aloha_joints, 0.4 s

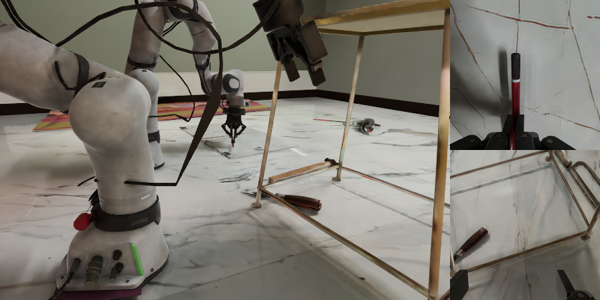R joints -4 -63 -7 -160 -1 125 -9, 352 -358 395, 47 2 -88, 0 -100 -3, 88. L joints 16 14 6 -139 -17 143 -41, 421 453 44, -8 -20 -98, 97 -24 -3, 7. Camera 82 -837 431, 21 93 -31, 97 -22 0
[0.283, 0.250, 0.103, -2.429, -0.301, 2.500, -0.709, 0.08, -0.068, -1.094, -0.127, -2.798, -0.021, 2.188, -0.155, 1.00]

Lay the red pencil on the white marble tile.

[0.296, 0.322, 0.078, -2.390, -0.360, 2.552, -0.648, 0.00, -0.068, -1.094, -0.127, -2.798, -0.021, 2.188, -0.155, 1.00]
